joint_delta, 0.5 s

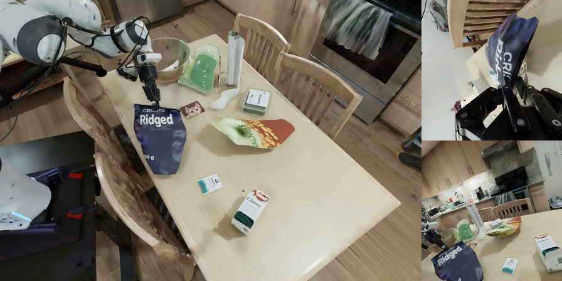R joints 33 47 13 -89 -45 87 80, 489 248 146, 1 -81 -58, 30 56 -78, 18. Camera 502 -491 915, 16 55 -82, 96 -28 0

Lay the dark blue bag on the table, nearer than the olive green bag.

R547617469642482425508504
